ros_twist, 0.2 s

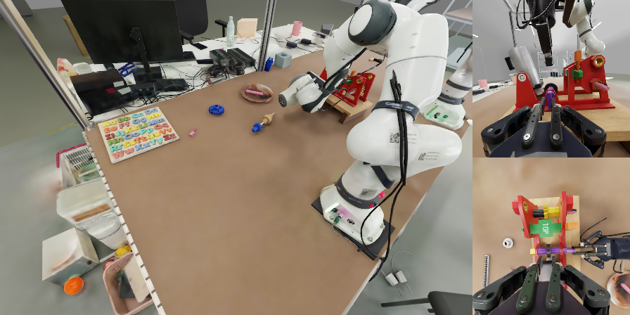R 445 -93 220, -7 -2 -100, 14 99 -3, 25. L 460 1 122, -11 -99 -1, -99 11 -6, 18. Camera 4 1086 669, 47 -45 -76, -62 -78 7

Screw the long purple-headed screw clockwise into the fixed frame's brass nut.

right_twist: {linear: {x: 0.000, y: 0.000, z: 0.000}, angular: {x: 0.00, y: 0.00, z: 0.00}}
right_gripper: {position: 0.025}
left_twist: {linear: {x: 0.003, y: 0.024, z: 0.002}, angular: {x: 0.02, y: 0.17, z: 0.00}}
left_gripper: {position: 0.019}
